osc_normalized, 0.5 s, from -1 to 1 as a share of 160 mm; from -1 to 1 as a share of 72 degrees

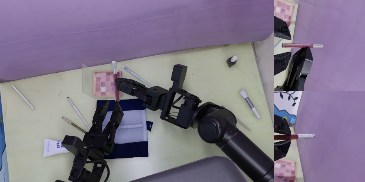R 399 35 180, 63 70 -32, 20 -55 -81, 13. L 333 72 176, 82 -49 -29, -32 -82 47, 29. Camera 177 30 1127, 18 -5 -98, -24 -97 0

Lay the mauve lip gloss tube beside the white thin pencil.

[0.002, 0.002, 0.004, 0.002, 0.000, -0.002, 1.00, 0.188, -0.103, -0.071, -0.004, 0.002, 0.005, 1.00]
